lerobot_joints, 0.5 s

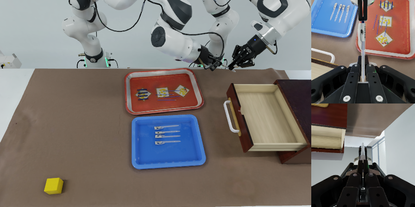R joints 26 22 27 -90 52 135 94, 409 267 293, -22 81 -55, -97 -25 1, 4. L joints 46 -42 -28 -143 -56 90 113, 389 342 253, 16 -59 -79, -97 -25 -1, 8. Camera 1049 -38 875, -59 3 -81, 2 100 2
{"right_j1.pos": 26.2, "right_j2.pos": 22.1, "right_j3.pos": 26.8, "right_j4.pos": -89.8, "right_j5.pos": 52.2, "right_j6.pos": 134.6, "right_j7.pos": 94.3, "right_grip.pos": 5, "left_j1.pos": 46.2, "left_j2.pos": -41.9, "left_j3.pos": -28.4, "left_j4.pos": -142.6, "left_j5.pos": -55.6, "left_j6.pos": 89.8, "left_j7.pos": 113.1, "left_grip.pos": 10}

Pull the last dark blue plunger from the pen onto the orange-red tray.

{"right_j1.pos": 21.7, "right_j2.pos": 16.5, "right_j3.pos": 26.6, "right_j4.pos": -93.2, "right_j5.pos": 54.3, "right_j6.pos": 129.7, "right_j7.pos": 92.8, "right_grip.pos": 0, "left_j1.pos": 46.6, "left_j2.pos": -42.1, "left_j3.pos": -28.6, "left_j4.pos": -142.9, "left_j5.pos": -55.8, "left_j6.pos": 89.5, "left_j7.pos": 113.4, "left_grip.pos": 0}
